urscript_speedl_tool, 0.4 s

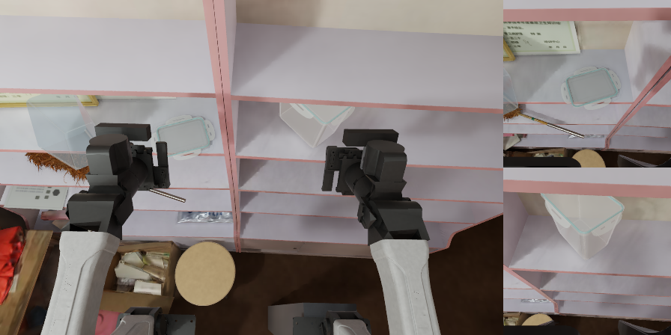R 223 628 281, 0 64 77, 100 0 1, 74. L -227 631 289, -1 65 76, 100 2 -1, 74. Camera 1465, 2 90 43, 100 -2 0

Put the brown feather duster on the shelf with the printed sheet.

speedl(in_tool([0.000, 0.000, 0.000, 0.00, 0.00, 0.00]), a=5) # right
rq_move(0) # right
speedl(in_tool([-0.096, -0.026, 0.100, 0.28, 0.13, -0.28]), a=5) # left
rq_move(22) # left
